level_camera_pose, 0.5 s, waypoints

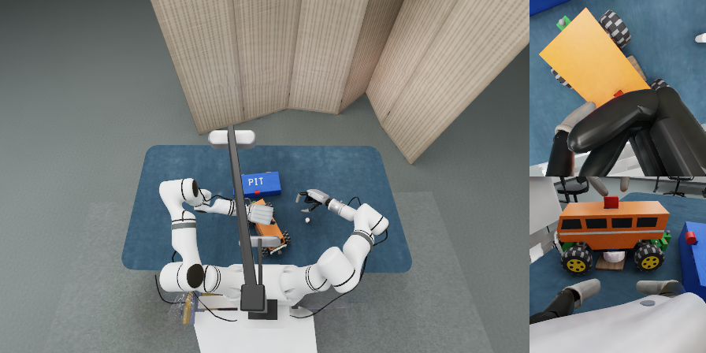R 165 1172 471, -83 43 -36, -40 0 92, 43, tips -2 89 131, -16 126 153, -14 79 81, -30 80 71, -46 83 61. L -17 1115 386, 9 99 6, 97 -8 -23, 52, tips 2 83 133, 19 130 150, 18 80 81, 34 81 71, 54 79 71. Camera 1288, -1 88 48, 100 1 0
R541793368417543464460500592043t500500500i500500500m500500500r500500500l500500500 L496779346509599506597492477052t500500500i500500500m500500500r500500500l500500500

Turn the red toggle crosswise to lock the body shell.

R541793368417543464460500592048t500501499i500498500 L497777345502599510582504442052
